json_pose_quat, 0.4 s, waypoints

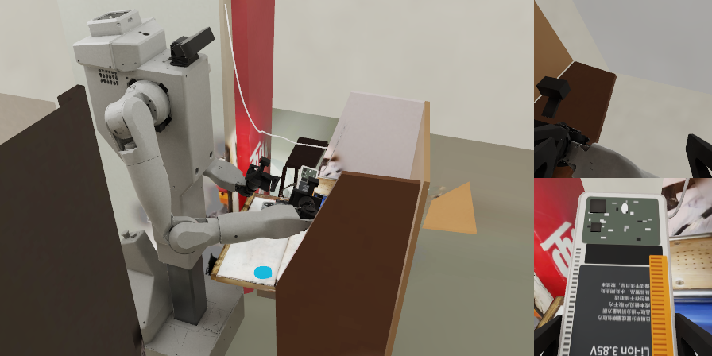R 486 160 212, -33 93 -19, 93 27 -26, 73. L 334 158 266, 61 -36 70, -79 -33 52, 89. Camera 912 -1376 1370, -29 77 -56, 93 36 0
{"right": {"position": [0.486, 0.160, 0.212], "rotation": [0.562, -0.525, -0.566, -0.296], "gripper": 0.073}, "left": {"position": [0.334, 0.158, 0.266], "rotation": [0.576, 0.381, 0.054, 0.722], "gripper": 0.089}}

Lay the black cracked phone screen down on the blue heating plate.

{"right": {"position": [0.550, 0.183, 0.192], "rotation": [0.402, -0.494, -0.736, -0.229], "gripper": 0.056}, "left": {"gripper": 0.090}}
